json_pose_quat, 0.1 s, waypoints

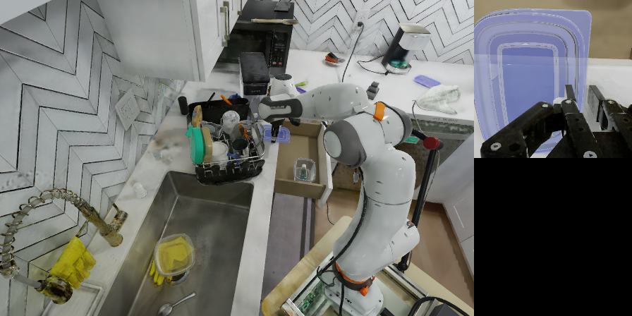R 595 -221 15, -1 1 -100, -64 76 1, 21. Camera 51 477 872, 50 -42 -76, -64 -76 0
{"arm": {"position": [0.595, -0.221, 0.015], "rotation": [0.003, 0.343, -0.939, -0.004], "gripper": 0.021}}

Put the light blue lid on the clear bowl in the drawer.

{"arm": {"position": [0.594, -0.220, 0.011], "rotation": [-0.003, 0.342, -0.940, -0.001], "gripper": 0.000}}
